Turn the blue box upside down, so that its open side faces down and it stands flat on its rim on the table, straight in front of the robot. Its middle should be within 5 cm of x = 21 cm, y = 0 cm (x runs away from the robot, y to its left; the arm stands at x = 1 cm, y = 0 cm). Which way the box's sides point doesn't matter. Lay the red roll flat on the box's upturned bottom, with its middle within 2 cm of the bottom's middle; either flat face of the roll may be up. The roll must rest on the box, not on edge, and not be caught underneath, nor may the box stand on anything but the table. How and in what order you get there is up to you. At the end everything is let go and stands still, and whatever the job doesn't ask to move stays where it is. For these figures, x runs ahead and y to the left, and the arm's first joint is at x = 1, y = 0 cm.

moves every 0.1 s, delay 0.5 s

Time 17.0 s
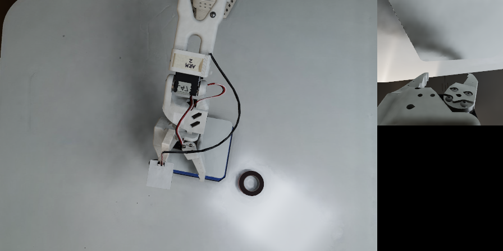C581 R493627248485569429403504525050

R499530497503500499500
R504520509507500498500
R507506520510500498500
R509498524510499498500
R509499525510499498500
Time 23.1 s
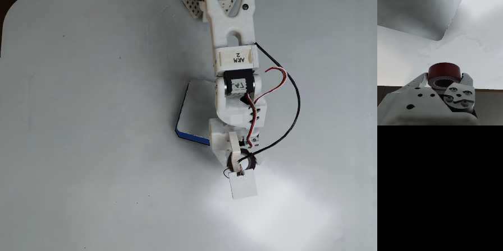C581 R516624255503582443400499493044

R490507526498506500490
R495512515499503500490
R498514505
R499511502
R500508502
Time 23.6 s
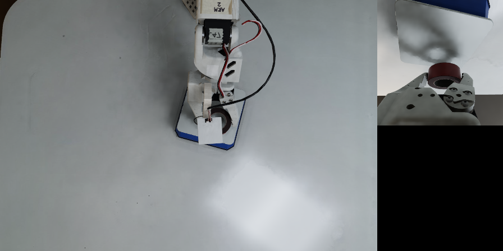C581 R508625270497582443400499504044

R499505501499501500514
R499503501500501500514
R499498500500501500511
R499494500
R498479502499501500500
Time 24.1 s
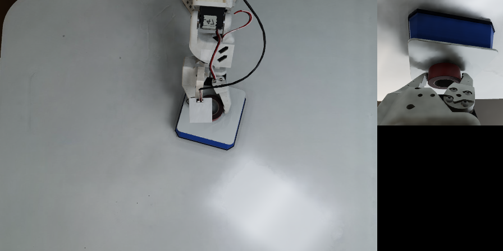C581 R506630277494581442400499509044

R498464501497502500500
R483457502492510501500
R468457506491517502500
R478474504493512501500
R494492500497504500500
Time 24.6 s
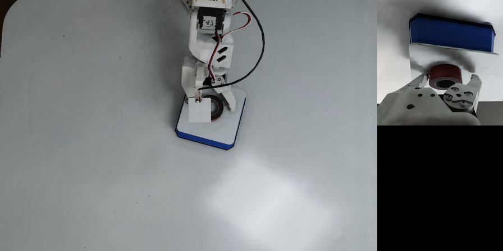C581 R505630278493582443401499510056

hold
hold
hold
hold
hold
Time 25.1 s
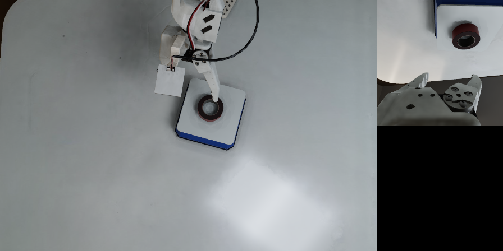C581 R497613279483576438403499525056

hold
hold
hold
hold
hold
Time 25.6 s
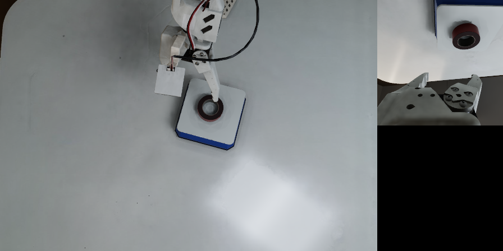C581 R497613279483576438403499525056

hold
hold
hold
hold
hold
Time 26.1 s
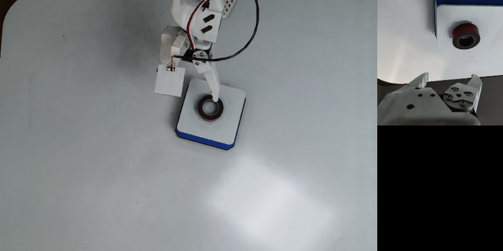C581 R497613279483576438403499525056

done
